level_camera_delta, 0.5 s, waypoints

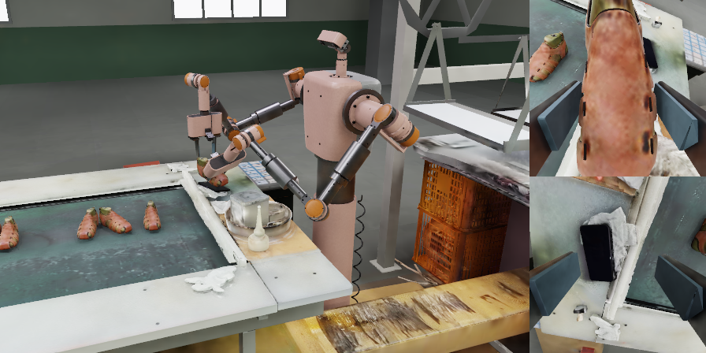R -244 630 2025, 0 100 -1, -84 0 -55, 67. L -184 648 1798, -35 63 70, 79 -20 58, 60. Camera 827, 0 34 94, 100 0 0

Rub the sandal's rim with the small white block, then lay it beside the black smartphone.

R495518558500498500499 L498492494520489490460
